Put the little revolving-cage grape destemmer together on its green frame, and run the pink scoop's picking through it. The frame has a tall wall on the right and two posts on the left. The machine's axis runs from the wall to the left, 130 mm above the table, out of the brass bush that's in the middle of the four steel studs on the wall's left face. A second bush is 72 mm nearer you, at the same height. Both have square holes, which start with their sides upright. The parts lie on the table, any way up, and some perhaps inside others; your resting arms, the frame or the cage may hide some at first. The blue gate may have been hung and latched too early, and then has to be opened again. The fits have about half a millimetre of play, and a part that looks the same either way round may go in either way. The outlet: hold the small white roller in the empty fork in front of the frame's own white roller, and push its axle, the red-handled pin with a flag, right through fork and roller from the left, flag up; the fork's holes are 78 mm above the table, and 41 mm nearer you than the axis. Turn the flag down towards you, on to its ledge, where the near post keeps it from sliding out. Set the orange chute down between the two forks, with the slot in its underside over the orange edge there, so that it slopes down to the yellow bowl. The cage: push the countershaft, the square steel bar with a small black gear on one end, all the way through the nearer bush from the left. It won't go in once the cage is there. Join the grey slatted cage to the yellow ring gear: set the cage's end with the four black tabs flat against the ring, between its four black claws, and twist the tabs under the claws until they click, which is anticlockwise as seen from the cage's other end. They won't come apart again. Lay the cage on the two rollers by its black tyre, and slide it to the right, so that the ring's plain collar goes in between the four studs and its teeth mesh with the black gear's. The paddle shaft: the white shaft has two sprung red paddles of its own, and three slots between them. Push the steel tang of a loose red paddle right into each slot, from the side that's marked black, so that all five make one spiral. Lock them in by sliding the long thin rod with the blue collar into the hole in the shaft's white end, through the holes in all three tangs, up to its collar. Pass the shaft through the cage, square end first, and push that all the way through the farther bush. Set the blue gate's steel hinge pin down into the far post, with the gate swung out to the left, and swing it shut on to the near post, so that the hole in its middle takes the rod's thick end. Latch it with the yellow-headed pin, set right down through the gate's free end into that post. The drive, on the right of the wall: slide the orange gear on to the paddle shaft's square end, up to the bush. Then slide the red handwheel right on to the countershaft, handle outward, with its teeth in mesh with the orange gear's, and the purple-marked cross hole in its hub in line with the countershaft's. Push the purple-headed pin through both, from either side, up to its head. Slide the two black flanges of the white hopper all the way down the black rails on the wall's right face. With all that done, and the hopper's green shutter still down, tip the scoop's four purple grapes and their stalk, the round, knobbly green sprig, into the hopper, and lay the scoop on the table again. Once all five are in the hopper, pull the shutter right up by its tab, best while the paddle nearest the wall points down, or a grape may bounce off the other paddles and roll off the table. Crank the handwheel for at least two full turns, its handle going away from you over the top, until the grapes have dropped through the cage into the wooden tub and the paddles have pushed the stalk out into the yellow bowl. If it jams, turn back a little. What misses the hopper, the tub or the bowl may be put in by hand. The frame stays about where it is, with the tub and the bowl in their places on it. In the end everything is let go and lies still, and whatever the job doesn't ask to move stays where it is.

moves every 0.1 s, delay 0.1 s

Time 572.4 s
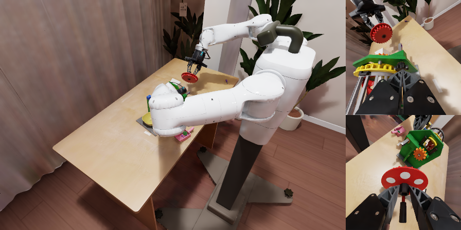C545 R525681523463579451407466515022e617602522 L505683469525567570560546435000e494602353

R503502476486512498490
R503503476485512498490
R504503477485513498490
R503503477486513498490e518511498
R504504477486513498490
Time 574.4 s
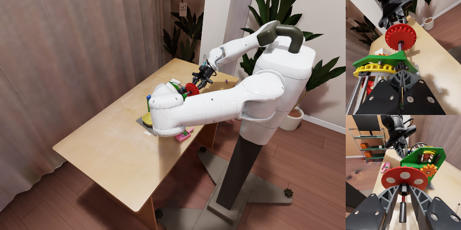C545 R528685492441550436428503569022e632609520 L506683469525567570560546435000e494602353

R498499502
R498499502
R498499502
R498499502
R499499501
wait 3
L502500502
L504500504
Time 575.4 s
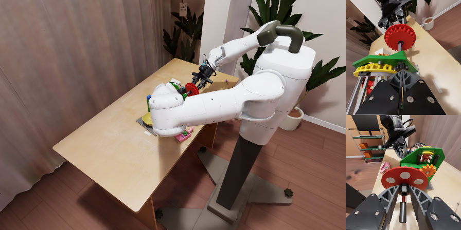C545 R527685492441550437428503570022e632609520 L506683469525567570560546435000e494602353

L504499503
L503500503
L504500504
L503500503
L500500500
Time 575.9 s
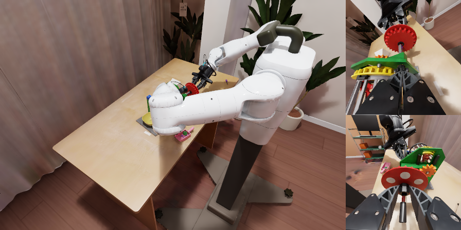C545 R527685492441550437428503570022e632609520 L507683470524567570560546435000e494603355

L500500500500500500500
L500500499
hold
R499500500501499502490
R497499500502499503490
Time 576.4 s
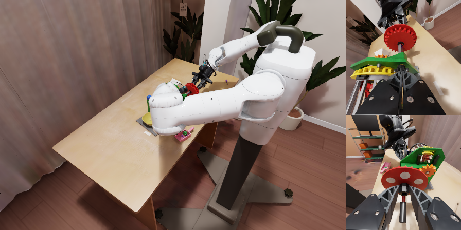C545 R527685492440550437428502569022e632609520 L507683470524567570560546435000e494603355

R497500499
R498500498
R498500496
R496500494
R495500493
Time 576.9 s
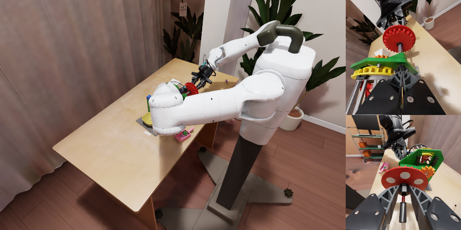C545 R526685492440550438428500569022e631609520 L507683470524567570560546435000e494603355

R495500493
R495500494
R495500494
R495500494
R495500495
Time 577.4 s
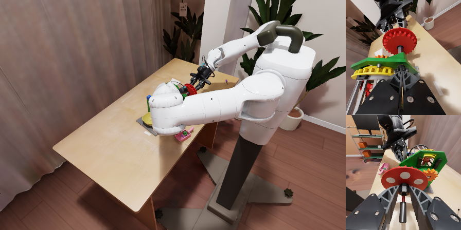C545 R524685489440550437428500569022e629610521 L507683470524567570560546435000e494603355

R495500494
R494500494
R495500494
R495500494
R494500494
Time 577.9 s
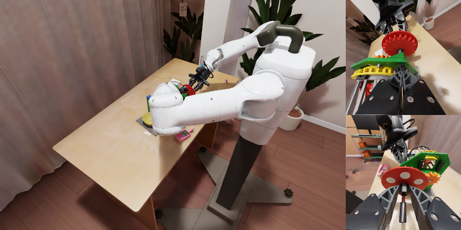C545 R522685487440550437428500569022e628610521 L507683470524567570560546435000e494603355

R495500494
R495500495
R494500494
R495500494
R497500497
